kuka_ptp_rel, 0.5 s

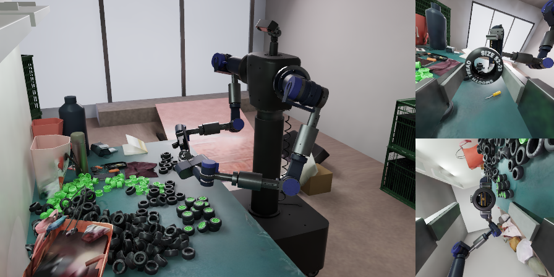R joints 105 -113 -61 -81 62 82 10, 442 19 170, 24 97 -7, -26 0 -97, 75. L joints 69 76 -73 -79 -106 60 69, 455 84 162, 1 -100 -1, -97 -2 26, 52. Camera 938 1739 885, -32 -88 -34, -94 34 0

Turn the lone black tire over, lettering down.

R: PTP_REL {A1 0.88, A2 0.16, A3 -1.92, A4 1.58, A5 -0.13, A6 -2.38, A7 0.48}
R: GRIP(74.9)
L: PTP_REL {A1 -0.29, A2 -0.05, A3 0.25, A4 0.08, A5 0.36, A6 -0.20, A7 -0.20}
L: GRIP(41.5)
